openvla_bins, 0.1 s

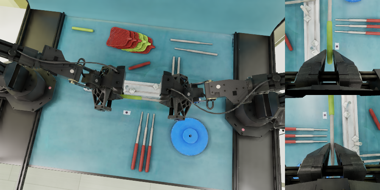R 73 20 768, -58 15 80, 13 -95 27, 8. L -77 1 771, 56 30 77, -12 95 -29, 10. Camera 897, 1 -29 -96

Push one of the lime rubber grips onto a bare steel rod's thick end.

125 128 128 128 128 128 0 130 128 128 128 128 128 0
